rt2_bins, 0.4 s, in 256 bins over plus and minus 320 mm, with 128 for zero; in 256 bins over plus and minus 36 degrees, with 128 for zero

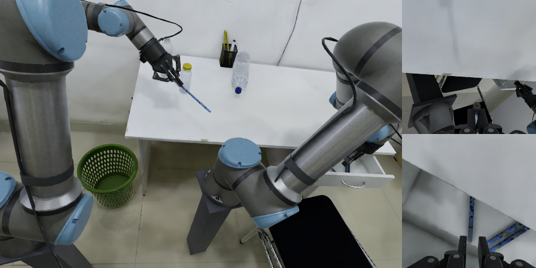R 6 -896 699, 0 1 -100, 20 -98 -1, 16. L 361 -212 907, -49 -60 -63, 39 -80 45, 6. Camera -332 0 1478, 58 -29 -76, -28 -95 15

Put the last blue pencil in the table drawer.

0 128 128 128 128 128 128 209 154 119 150 103 127 158 255
